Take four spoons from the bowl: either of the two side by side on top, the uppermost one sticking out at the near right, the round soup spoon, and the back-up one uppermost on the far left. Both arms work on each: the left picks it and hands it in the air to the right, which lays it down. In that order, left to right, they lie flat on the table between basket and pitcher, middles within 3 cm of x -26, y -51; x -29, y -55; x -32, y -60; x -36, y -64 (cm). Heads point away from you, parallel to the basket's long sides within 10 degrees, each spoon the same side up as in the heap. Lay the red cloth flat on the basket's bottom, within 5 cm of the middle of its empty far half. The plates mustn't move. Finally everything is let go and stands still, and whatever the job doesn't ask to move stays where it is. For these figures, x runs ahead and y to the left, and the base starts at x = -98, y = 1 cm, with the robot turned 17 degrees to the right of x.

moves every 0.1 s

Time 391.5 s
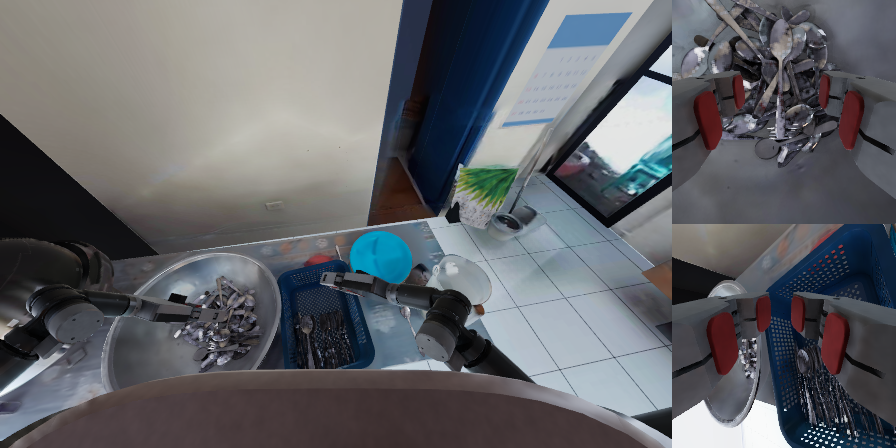C550 R494679337436565542571570499029e591623242 L391703317522594526595486472091e357605231 E500550

hold
hold
hold
hold
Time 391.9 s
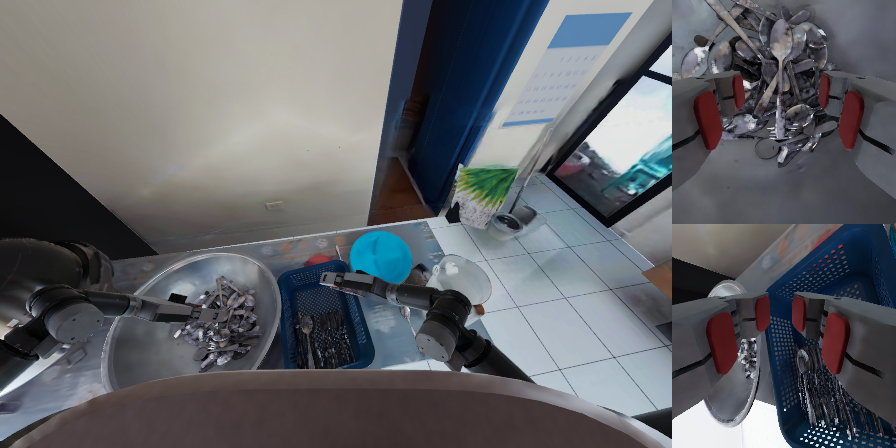C550 R494679337436565542571570499030e591623242 L391703317522594526595486472091e357605231 E500550

hold
hold
R500499500500500500505
hold
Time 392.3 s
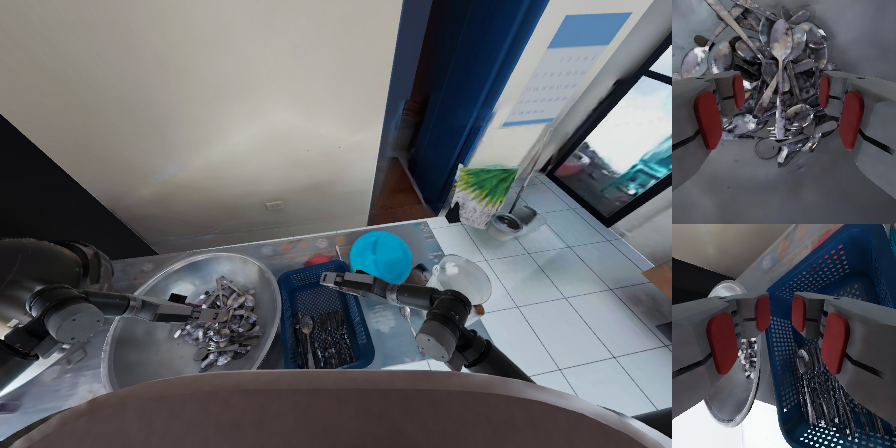C550 R494679337436565542571570499027e591623242 L391703317522594526595486472091e357605231 E500550

hold
hold
hold
hold
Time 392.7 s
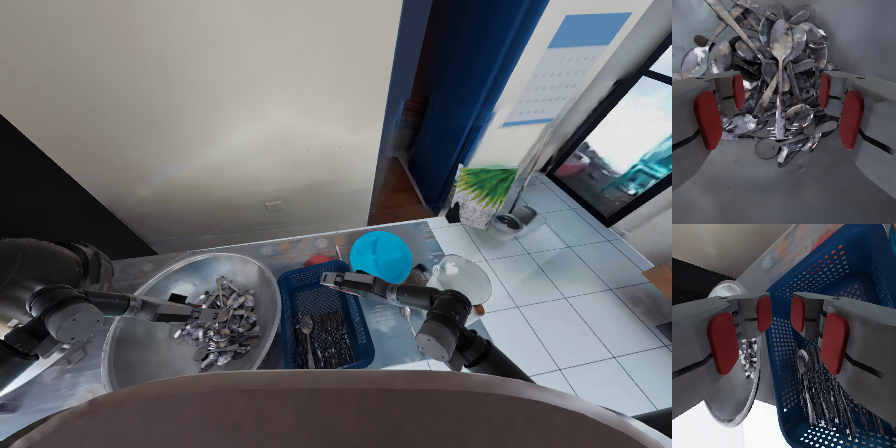C550 R494679337436565542571570499026e591623242 L391703317522594526595486472091e357605231 E500550

hold
R500500500500500500505
hold
hold
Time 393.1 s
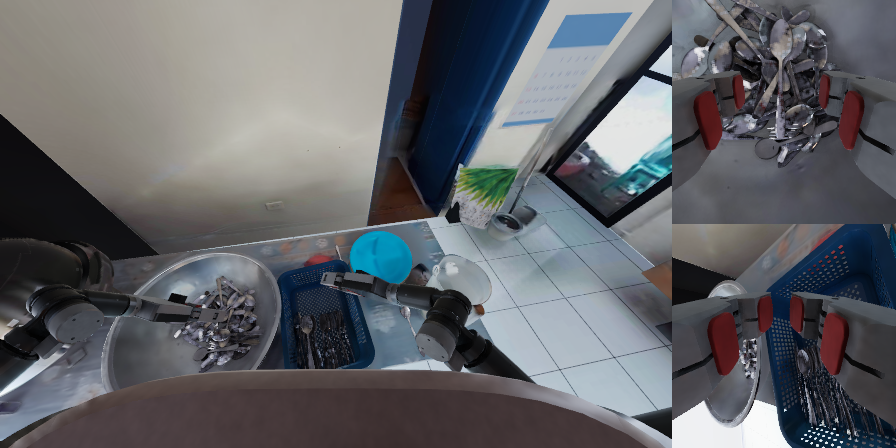C550 R494679337436565542571570499025e591623242 L391703317522594526595486472091e357605231 E500550

hold
R500499500500500500505
hold
hold
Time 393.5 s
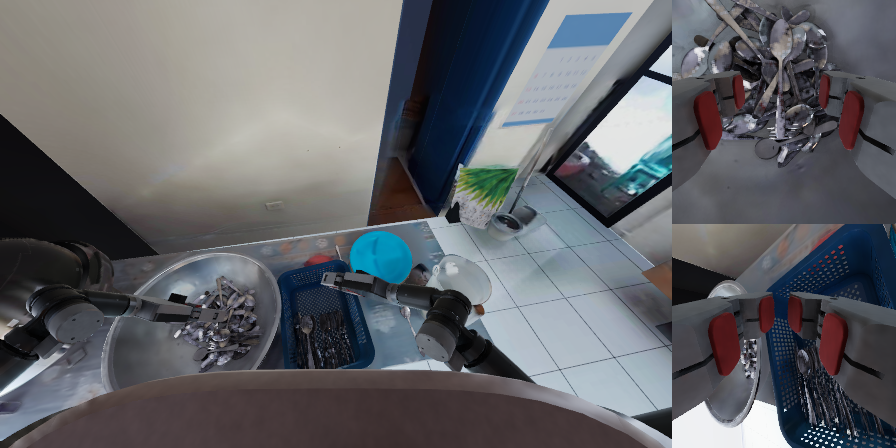C550 R494679337436565542571570499023e591623242 L391703317522594526595486472091e357605231 E500550

R500500500500500500505
hold
hold
hold
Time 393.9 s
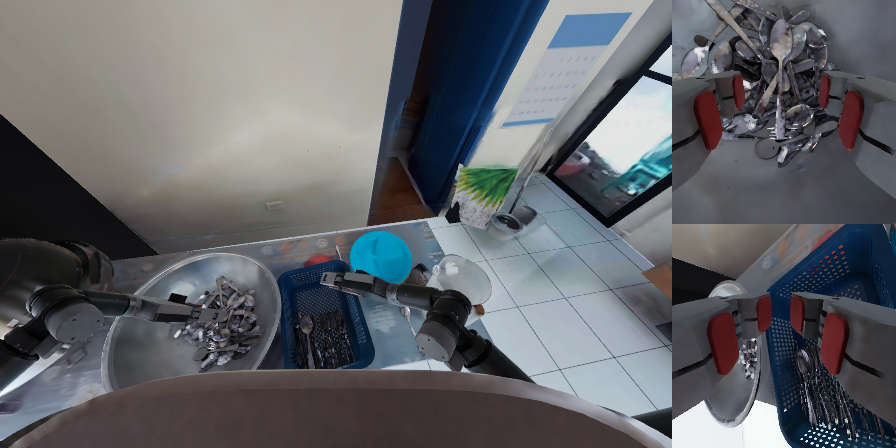C550 R494679337436565542571571499027e591623242 L391703317522594526595486472091e357605231 E500550

hold
hold
L503501502503500505476
R500499500500500500505 L506502503505500509476
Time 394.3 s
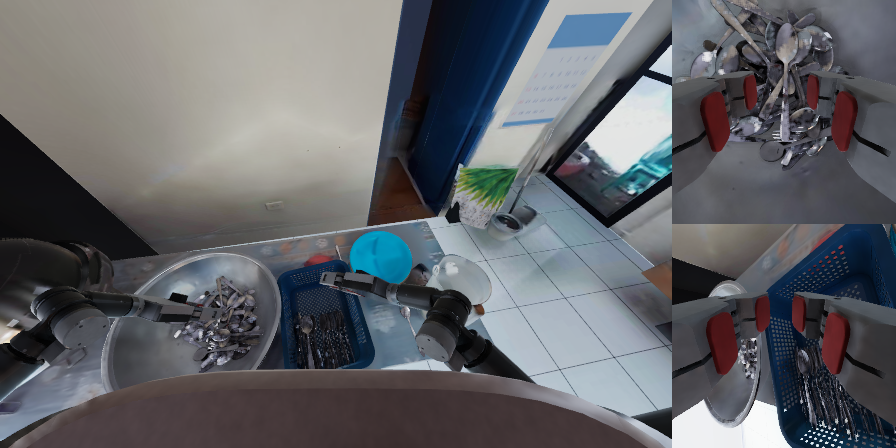C550 R494679337436565542571571499031e591623242 L390703319518594528596490472063e359606231 E500550

L510503500504500507500
L508502502504500506507
L507502502504500506500
L507502501504500506500
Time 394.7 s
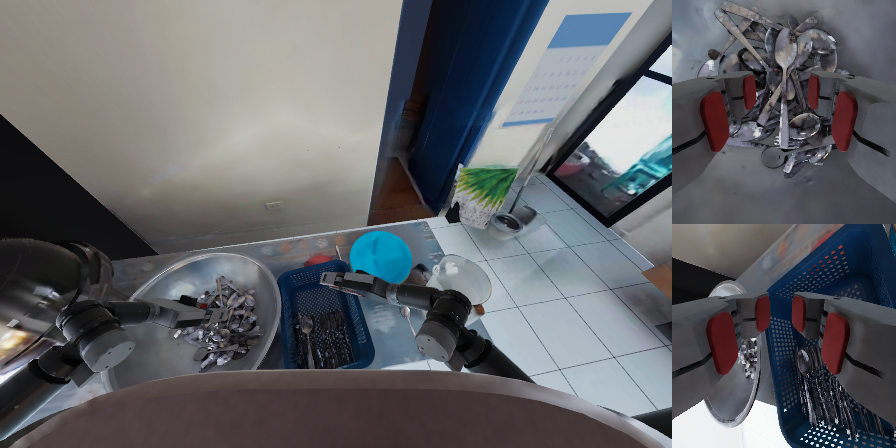C550 R494679337436565542571571499030e591623242 L393704320508594534596502472065e366612227 E500550

L507502500503500505500
L506502501503500505500
L505502501502500504500
L505501501502500504500
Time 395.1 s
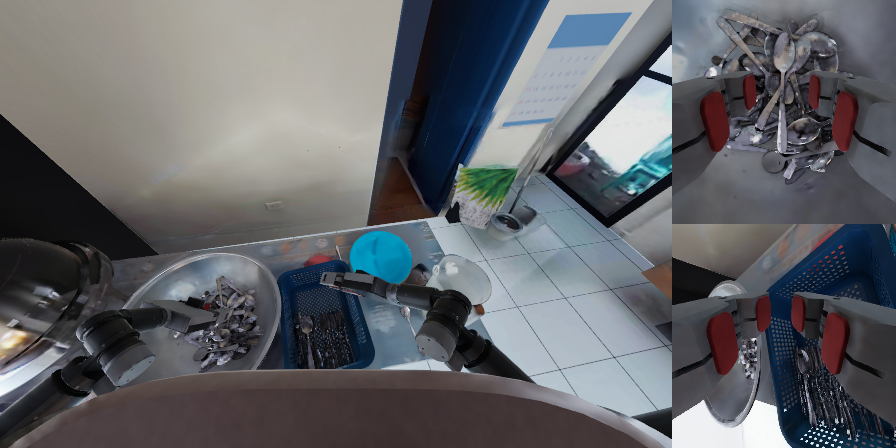C550 R494679337436565542571571499026e591623242 L395705320500592539595512472063e373616225 E500550

L504501501502500504500
L505502501502500503505
L503501501502500503500
L502501500
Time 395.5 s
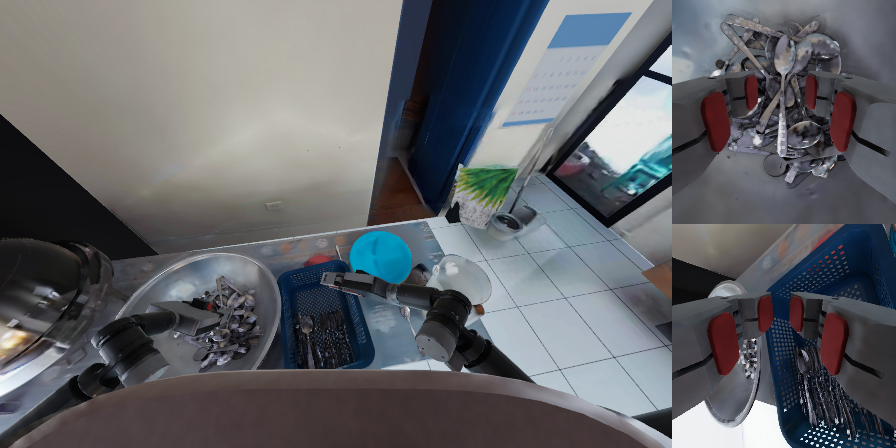C550 R494679337436565542571571499026e591623242 L396706321495591541595518473064e377618224 E500550

L503500500501500502506
L502500501502500503500e511503495
L503501500502500502500
L502501500501500502507
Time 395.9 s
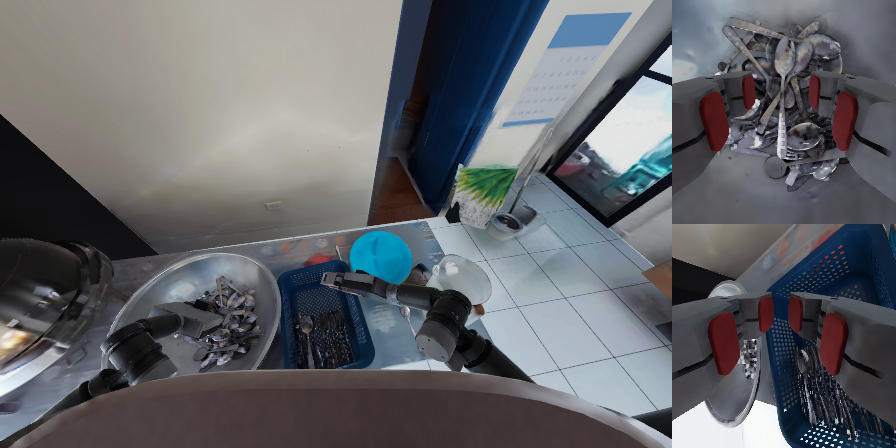C550 R494679337436565542571571499027e591623242 L397706321492590543594522473065e380619222 E500550

R500500500500500500506 L503501501501500503500
L503500501502500503500
L503500500502500502500
L502501500501500502500
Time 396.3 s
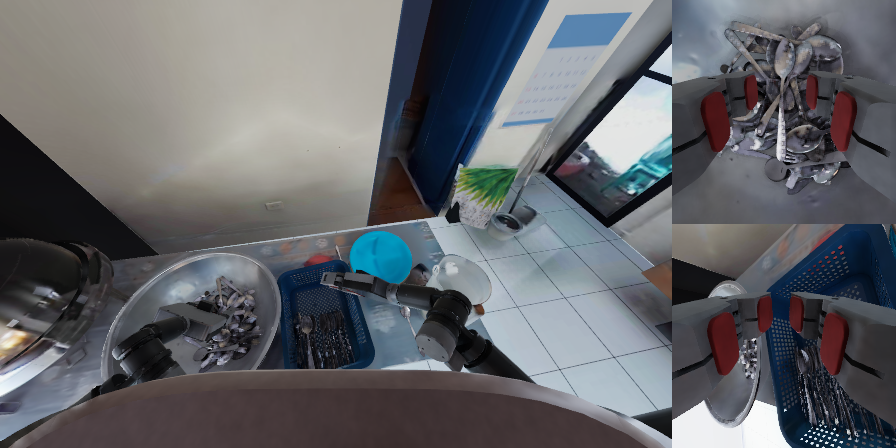C550 R494679337436565542571571499025e591623242 L398706321488588545593526474061e383620221 E500550

R499499500500500500505 L502501501501500503500
L502500501
hold
R500499500500500500505 L500500500500500500506
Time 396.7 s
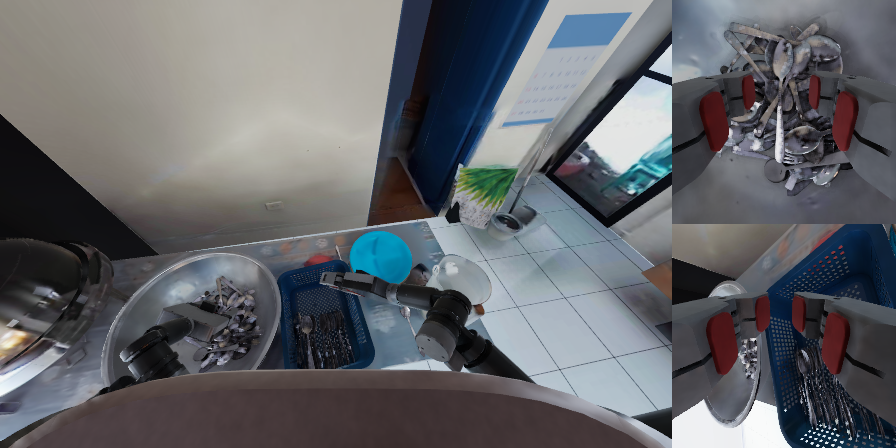C550 R494679337436565542571571499031e591623242 L399707322486588546592528474066e385620221 E500550

hold
hold
L500499500500500500507
hold
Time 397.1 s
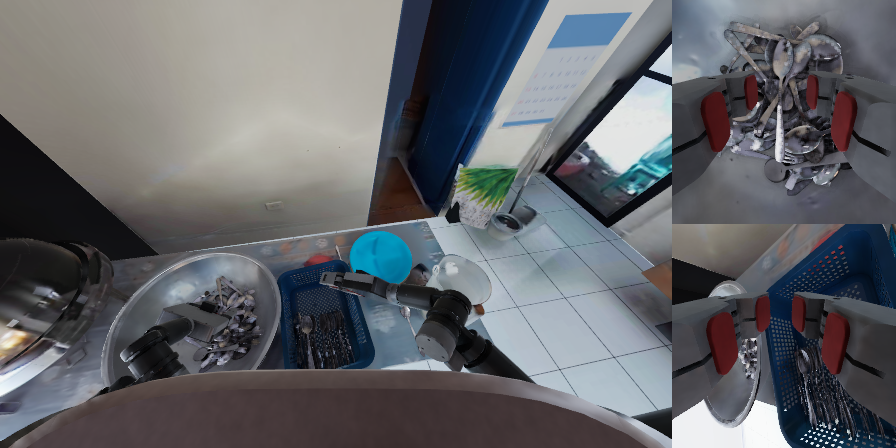C550 R494679337436565542571571499031e591623242 L399707321486588546592528474062e385620221 E500550

hold
L500499500500500500505
R500500500500500500505
hold
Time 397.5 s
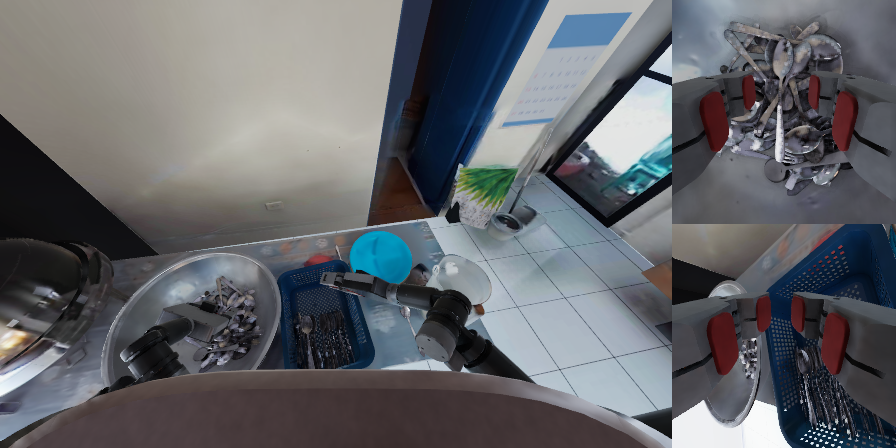C550 R494679337436565542571571499026e591623242 L399707321486588546592528474066e385620221 E500550

hold
hold
L500500500500500500505
hold
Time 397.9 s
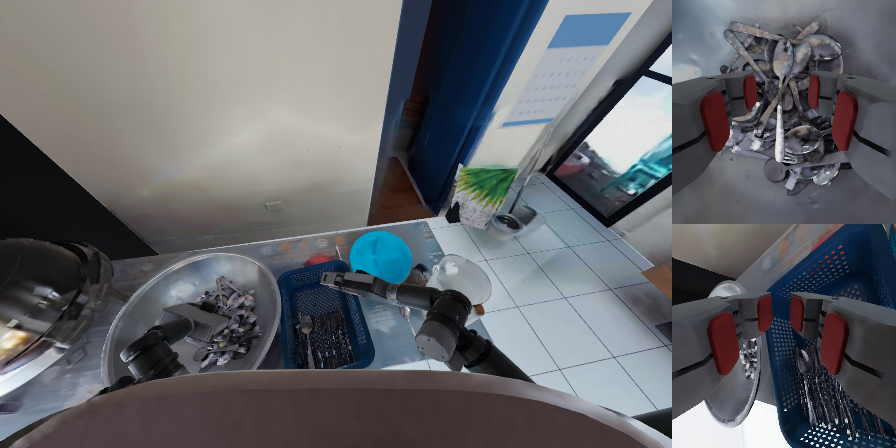C550 R494679337436565542571571499025e591623242 L399707321486588546592528474062e385620221 E500550

hold
R500499500500500500505 L500499500500500500506
hold
hold
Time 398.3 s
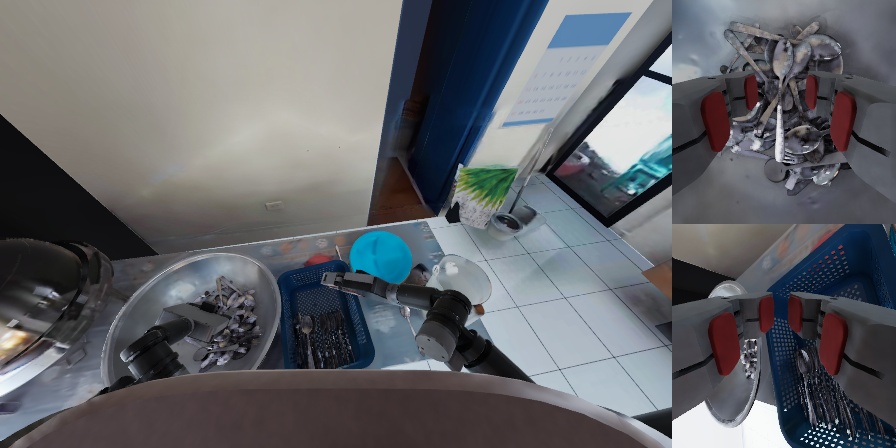C550 R494679337436565542571571499027e591623242 L399707321486588546592528474064e385620221 E500550

R500500500500500500506 L500500500500500500507
hold
hold
L499499500500500500505
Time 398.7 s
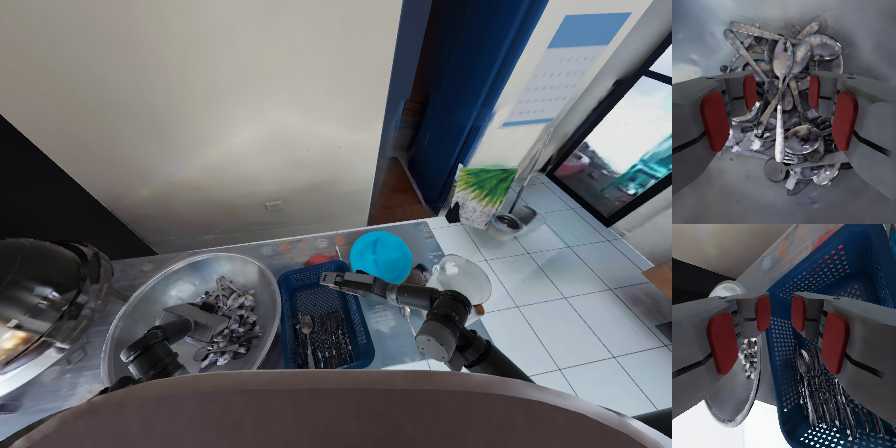C550 R494679337436565542571571499030e591623242 L399707321486588546592528474063e385620221 E500550

hold
hold
hold
hold
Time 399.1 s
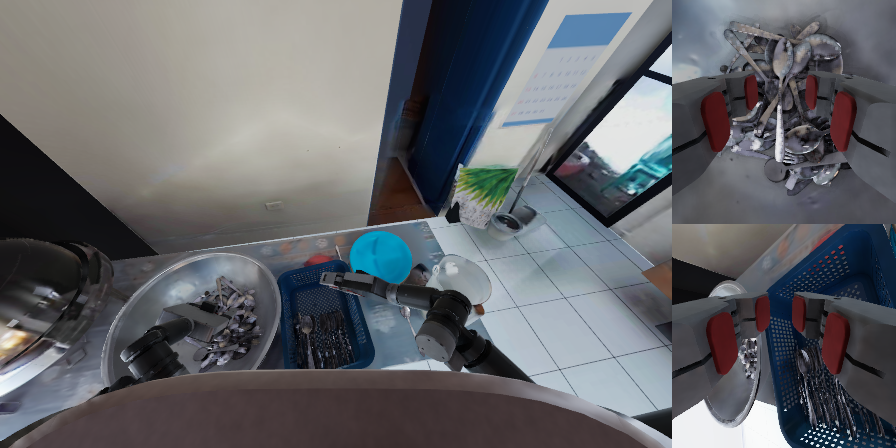C550 R494679337436565542571571499030e591623242 L399707321486588546592528474064e385620221 E500550

L500499500500500500506
hold
hold
L500500500500500500507
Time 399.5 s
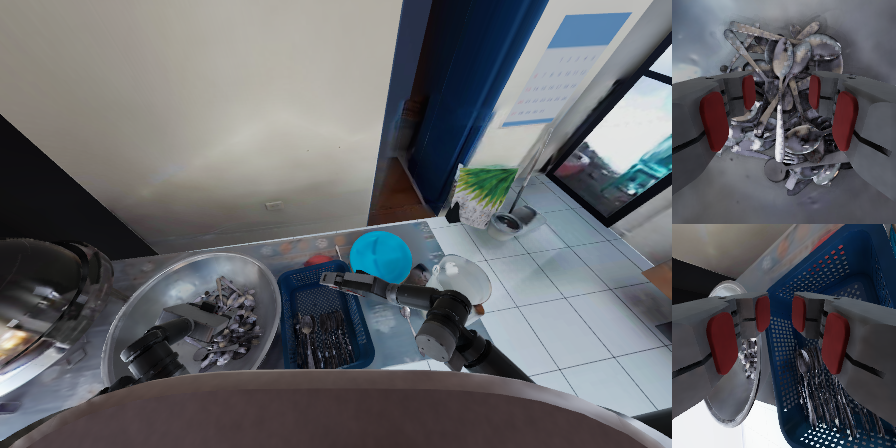C550 R494679337436565542571571499031e591623242 L399707321486588546592528474067e385620221 E500550

hold
hold
hold
hold
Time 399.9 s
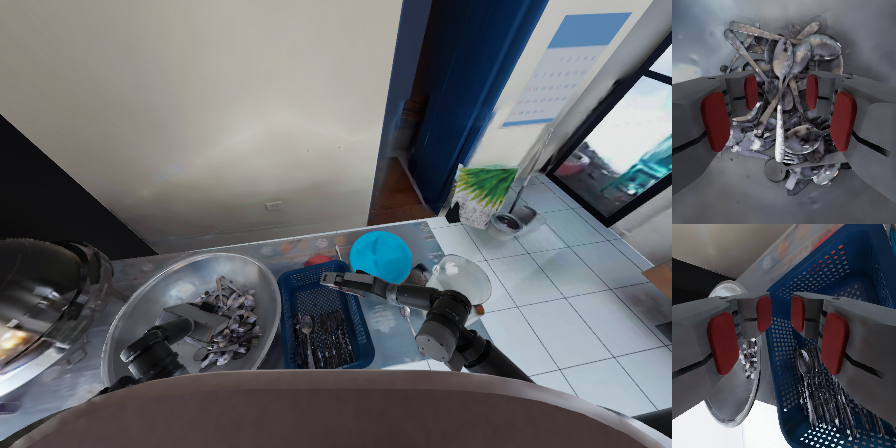C550 R494679337436565542571571499028e591623242 L399707321486588546592528474061e385620221 E500550

hold
R500499500500500500505
hold
L500499500500500500505
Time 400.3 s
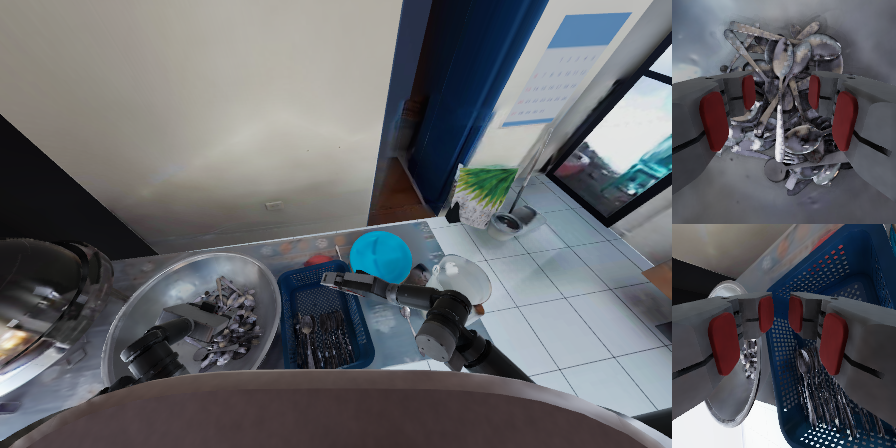C550 R494679337436565542571571499025e591623242 L399707321486588546592528474066e385620221 E500550

hold
hold
L500499500500500500507
hold
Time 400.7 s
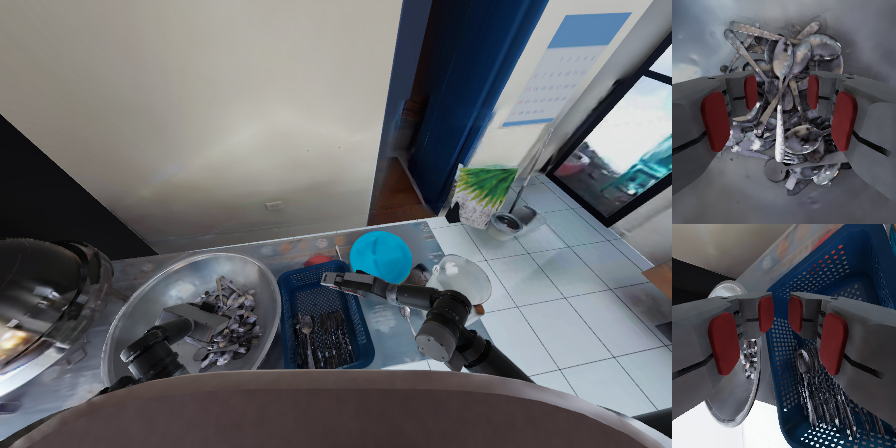C550 R494679337436565542571571499027e591623242 L399707321486588546592528474062e385620221 E500550

R500499500500500500506
L500500500500500500506
hold
hold
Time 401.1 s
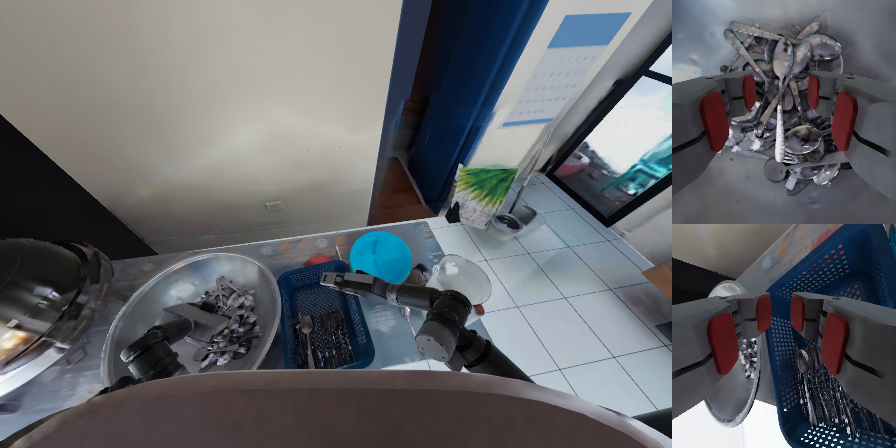C550 R494679337436565542571571499029e591623242 L399707321486588546592528474066e385620221 E500550

hold
hold
hold
hold
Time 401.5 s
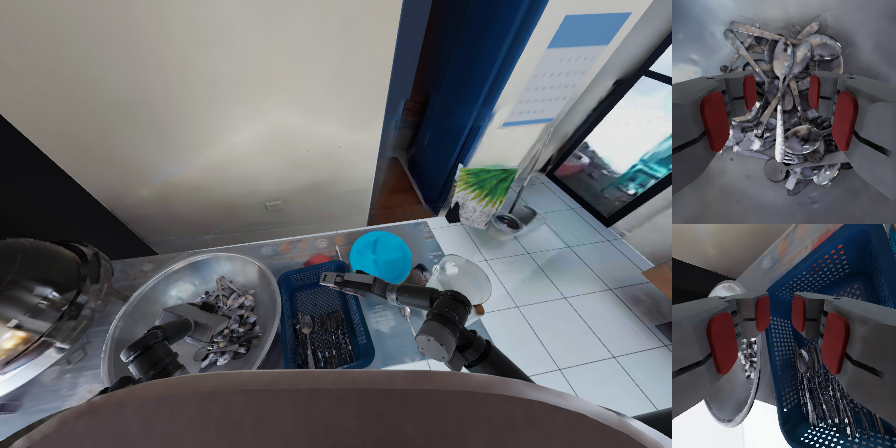C550 R494679337436565542571571499030e591623242 L399707321486588546592528474063e385620221 E500550

hold
L500499500500500500505
R500500500500500500505
hold
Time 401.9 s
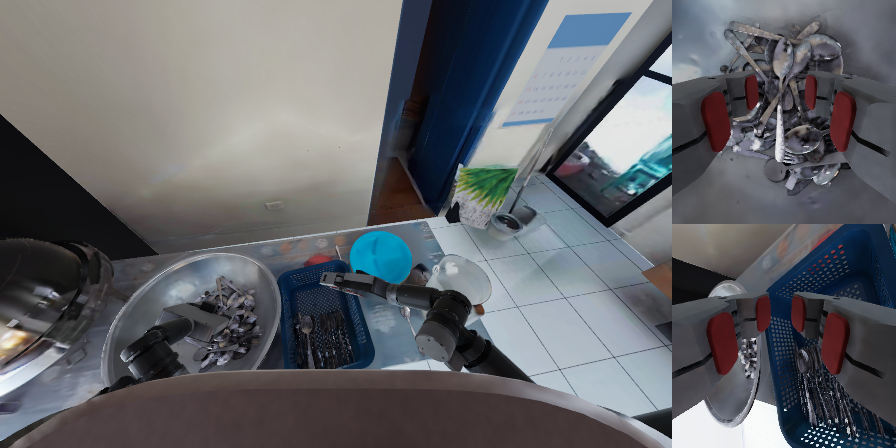C550 R494679337436565542571571499027e591623242 L399707321486588546592528474063e385620221 E500550

L500499500500500500508
hold
hold
L500500499500500500506
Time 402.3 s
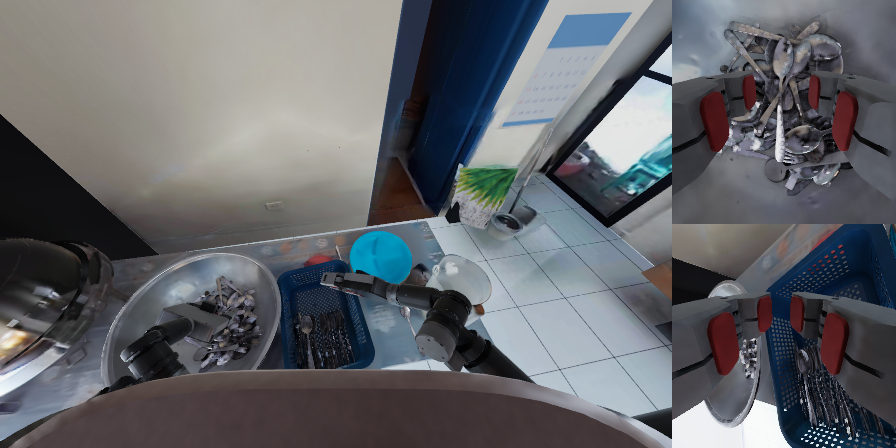C550 R494679337436565542571571499025e591623242 L399707321486588546592528474063e385620221 E500550

hold
R500499500500500500506
hold
hold
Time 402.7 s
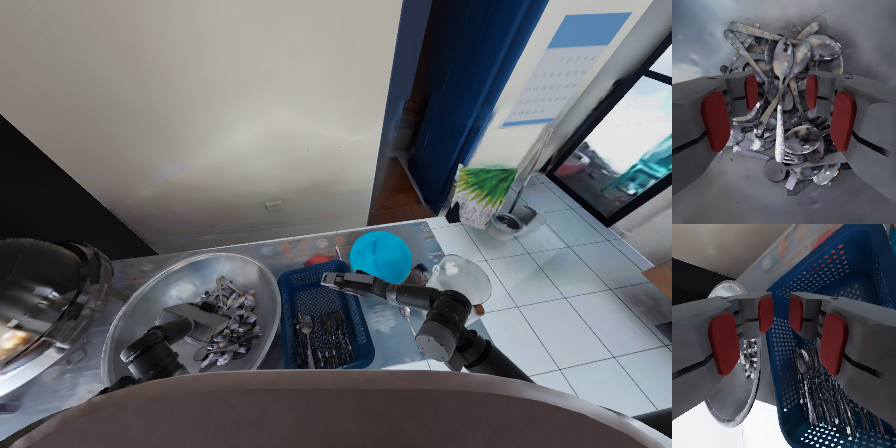C550 R494679337436565542571571499024e591623242 L399707321486588546592528474060e385620221 E500550

L500499500500500500505
hold
hold
L500499500500500500507
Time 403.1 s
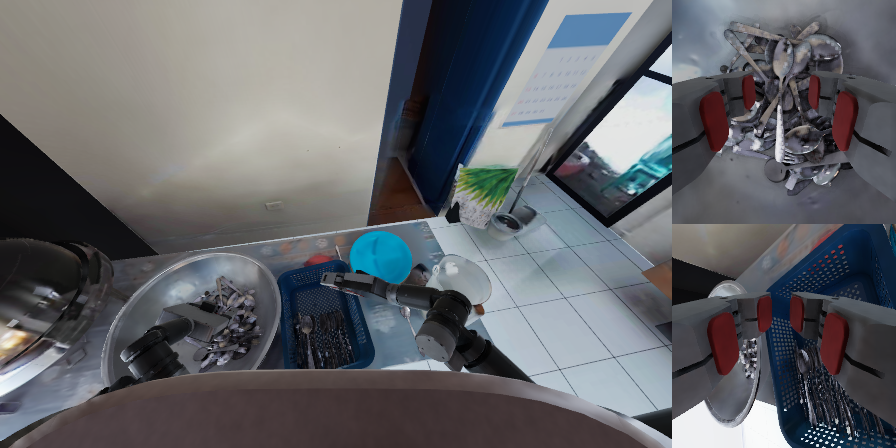C550 R494679337436565542571571499026e591623242 L399707321486588546592528474067e385620221 E500550

hold
hold
L500500500500500500507
R500499500500500500505
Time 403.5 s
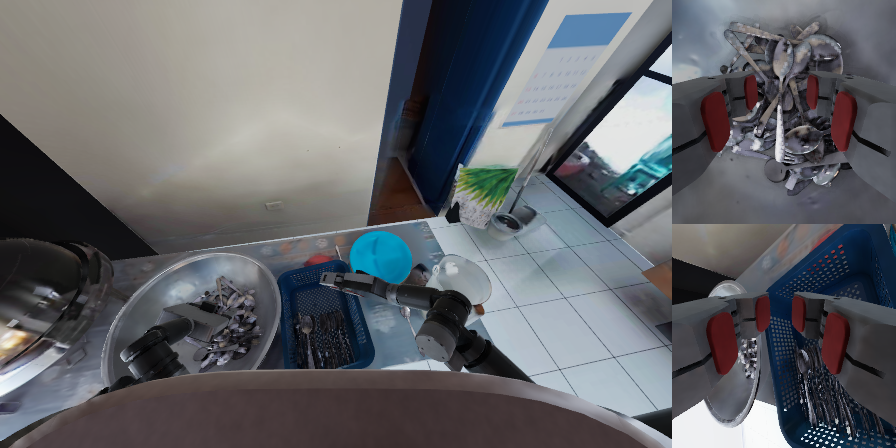C550 R494679336436565542571571499030e591623242 L399707321486588546592528474063e385620221 E500550

hold
hold
hold
hold
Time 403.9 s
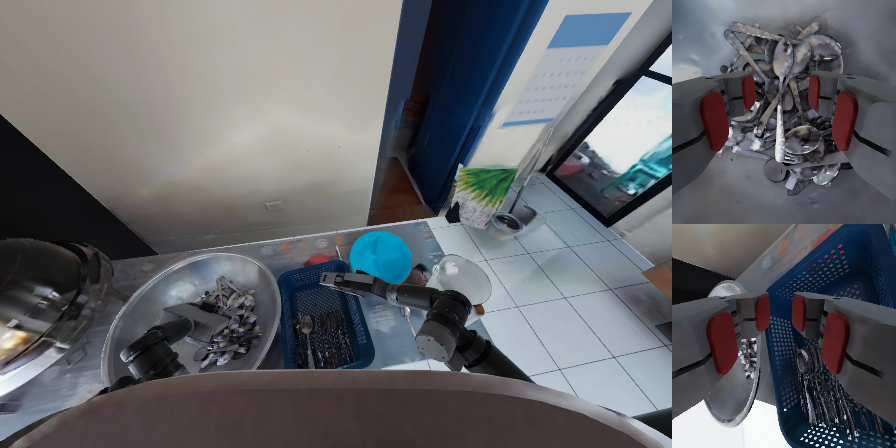C550 R494679336436565542571571499030e591623242 L399707321486588546592528474066e385620221 E500550

hold
hold
L500499500500500500507
hold
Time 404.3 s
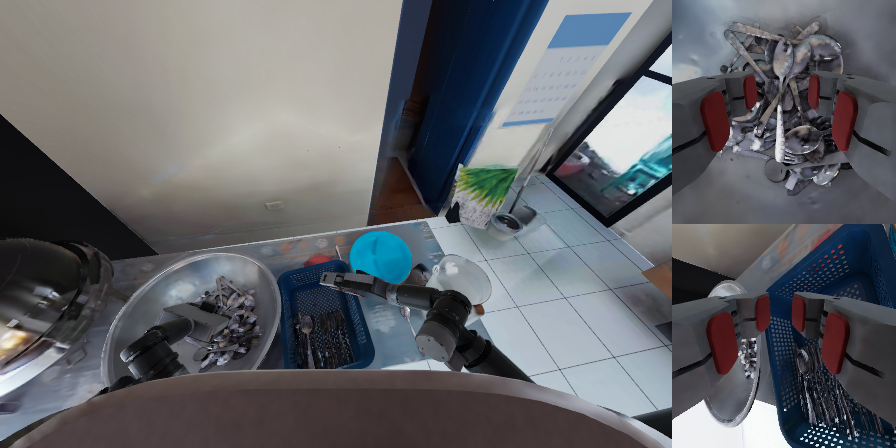C550 R494679336436565542571571499028e591623242 L399707321486588546592528474063e385620221 E500550

hold
L500499500500500500507
R500500500500500500505
L498502502500500495460
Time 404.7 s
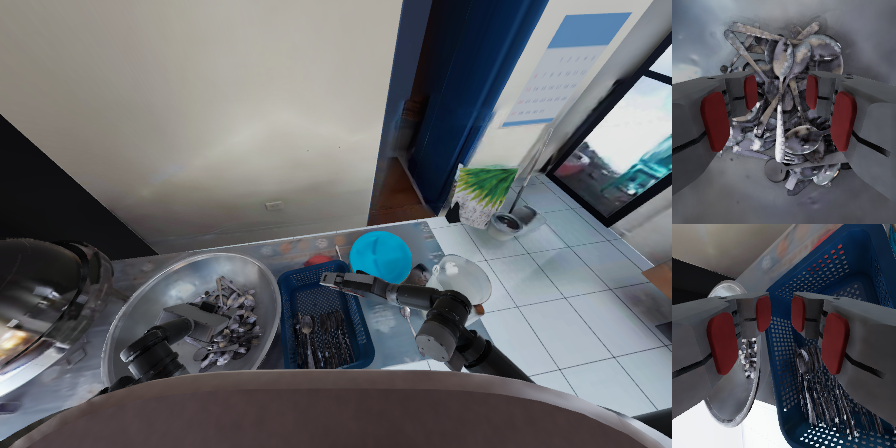C550 R494679336436565542571571499029e591623242 L399707321486588546592528474061e385620221 E500550

L496505502499501490465
R500499500500500500505 L493504502498501490500
L493503502498500491508
L494503503498500492500
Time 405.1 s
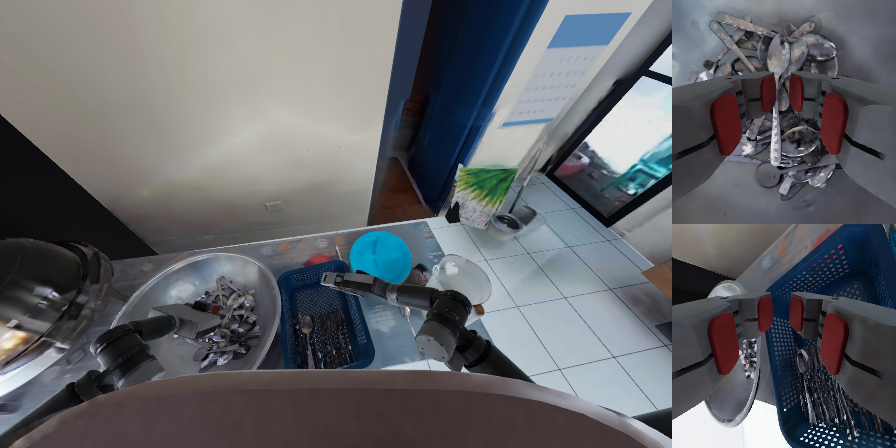C550 R494679336436565542571571499025e591623242 L398710322502590543595511472021e374616221 E500550

L495503503499500493500
L497502502499500493505
L496502501499500494500
L495502502499500494500
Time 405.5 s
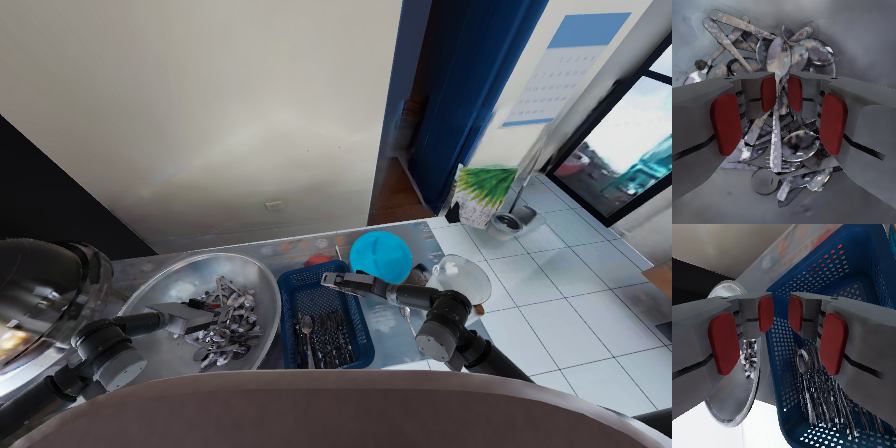C550 R494679336436565542571571499027e591623242 L397711323511590542596501472021e367612222 E500550

R500500500500500500506 L496502501499501495500
L496501501499501496500
L497502501499500496500
L497501502500500496500
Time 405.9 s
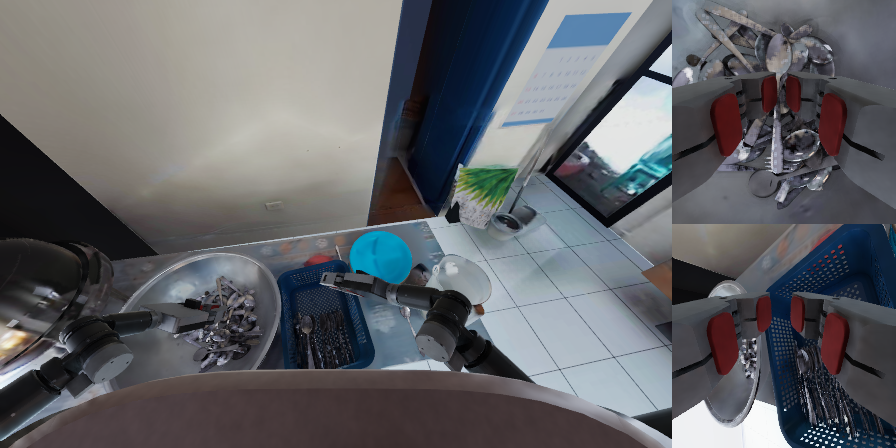C550 R494679336436565542571571499029e591623242 L396712323518589541596494472022e361608224 E500550

L498501501500500497505
L497501500499500498500
L498501501499500497500
R500499500500500500506 L498501502500500496500
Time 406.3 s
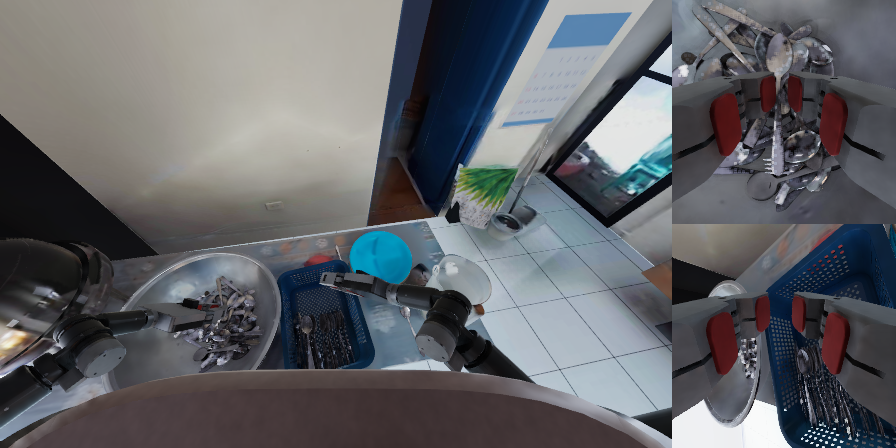C550 R494679336436565542571571499030e591623242 L395713324522589540595489472024e358605225 E500550

L498501501499500496500
L497501500499500497500
L497501501500501497500
L498501501499501497505
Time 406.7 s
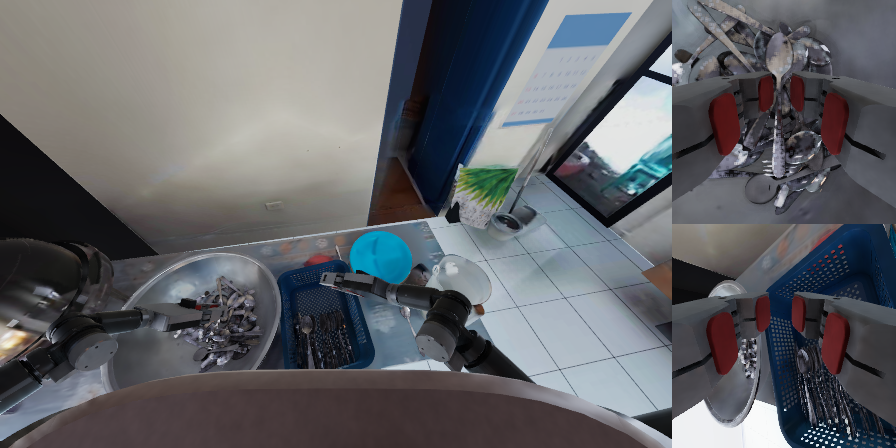C550 R494679336436565542571571499030e591623242 L394714324527588539594484471025e355603227 E500550

L498501501499500497500
L498500501500500497500
hold
hold
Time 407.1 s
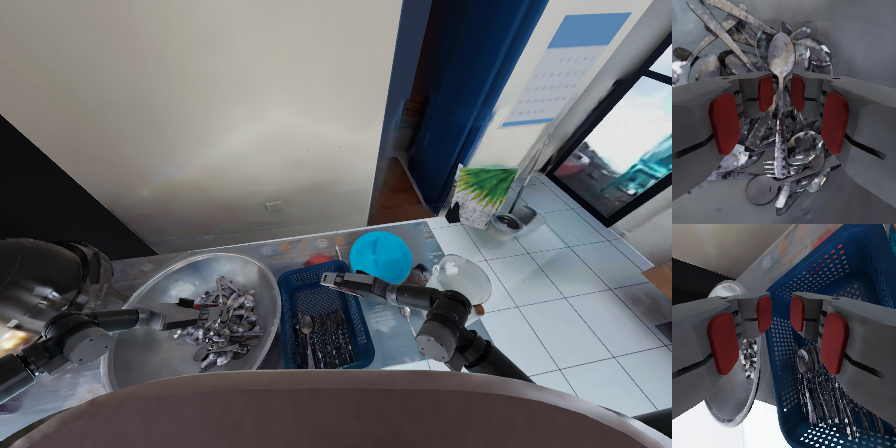C550 R494679336436565542571571499025e591623242 L393714324530587539594480471024e353600230 E500550

hold
R500499500500500500505
hold
hold
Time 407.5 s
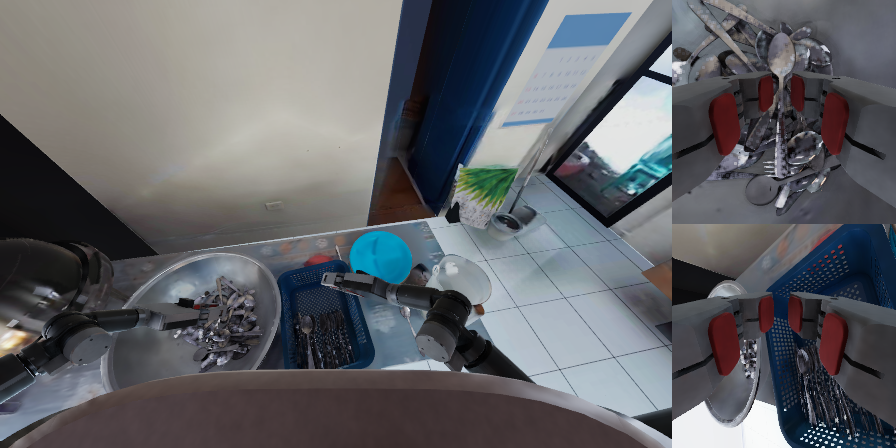C550 R494679336436565542571571499027e591623242 L393714324530587539594480471023e353600230 E500550

R500500500500500500505
hold
hold
hold
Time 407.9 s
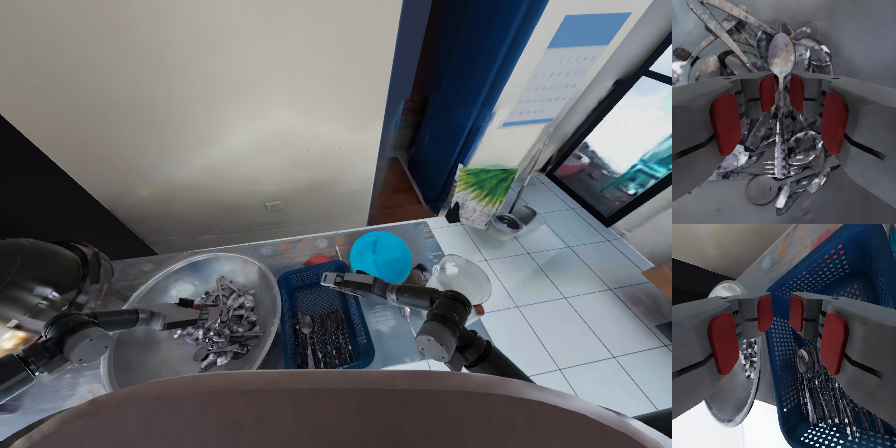C550 R494679336436565542571571499028e591623242 L393714324530587539594480471021e353600230 E500550

R500499500500500500505
L500500500500500500506
hold
R500499500500500500505
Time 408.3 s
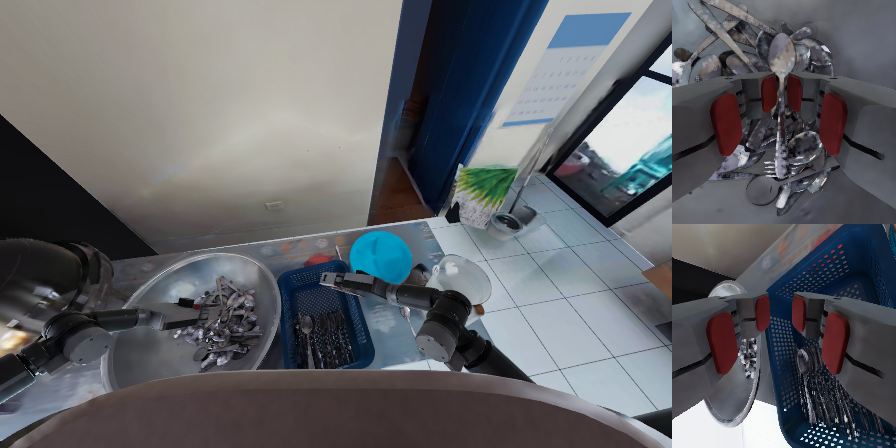C550 R494679336436565542571571499031e591623242 L393714324530587539594480471022e353600230 E500550

hold
hold
hold
R500499501500500500505
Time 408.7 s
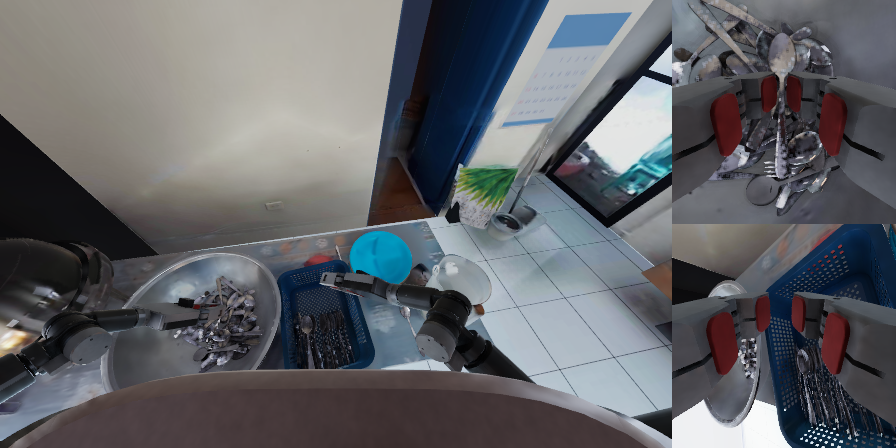C550 R494679336436565542571571499030e591623242 L393714324530587539594480471020e353600230 E500550

L500499500500500500505
hold
R500500500500500500505
L500500500500500500505
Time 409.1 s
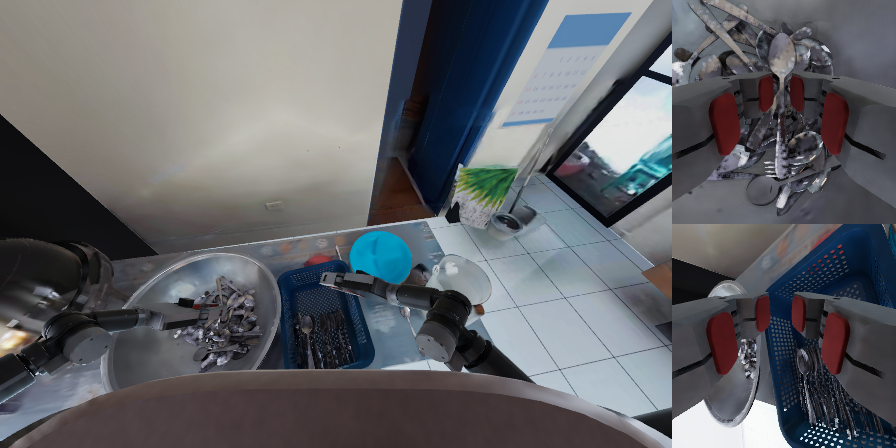C550 R494679336436565542571570499030e591623242 L393714324530587539594480471025e353600230 E500550

hold
hold
hold
hold
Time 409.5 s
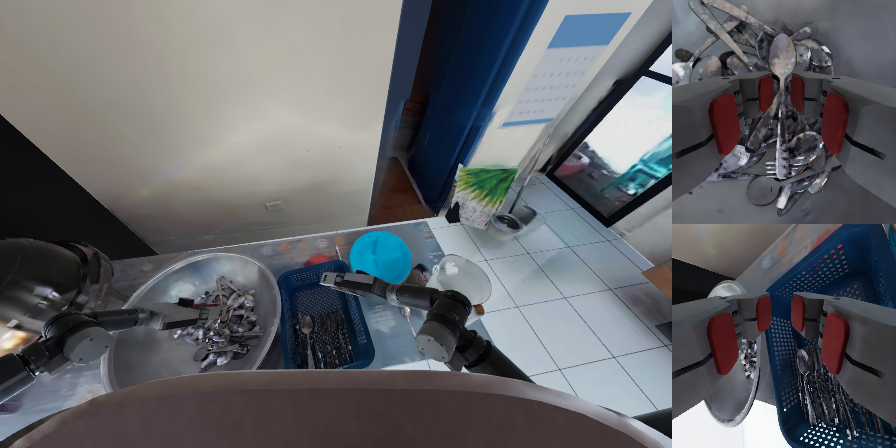C550 R494679336436565542571570499026e591623242 L393714324530587539594480471025e353600230 E500550

hold
R500499500500500500505
L500499500500500500505
hold
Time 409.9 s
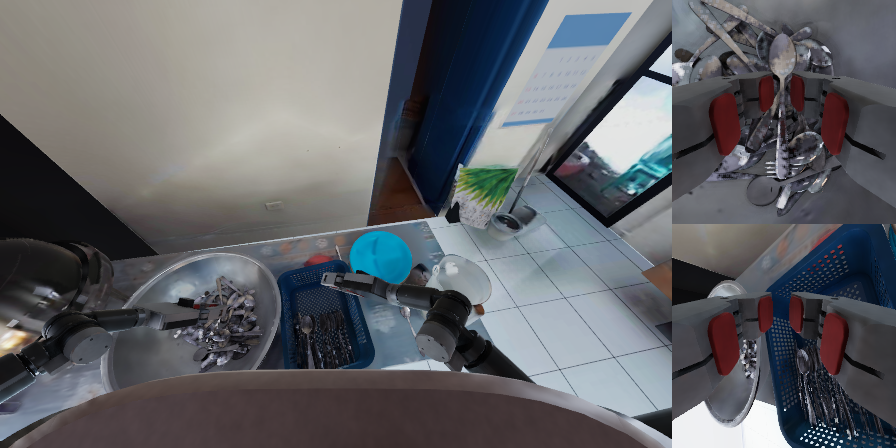C550 R494679336436565542571570499025e591623242 L393714324530587539594480471023e353600230 E500550

hold
hold
hold
hold
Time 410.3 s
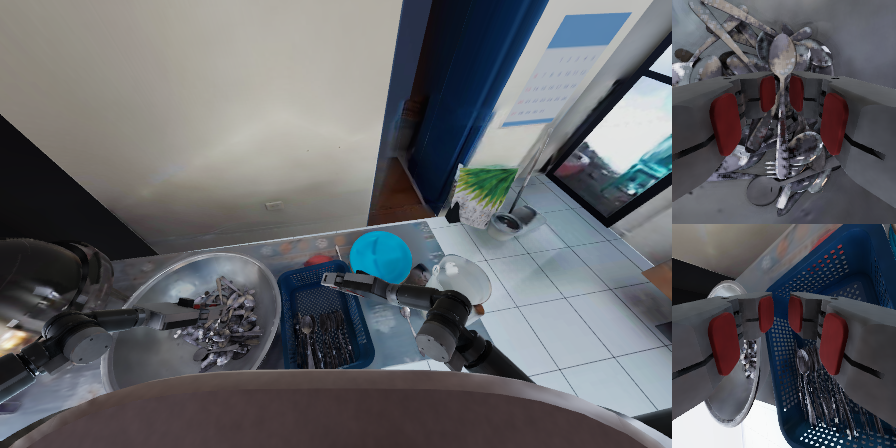C550 R494679336436565542571570499027e591623242 L393714324530587539594480471022e353600230 E500550

R499500500500500500505
L500500500500500500505
hold
hold
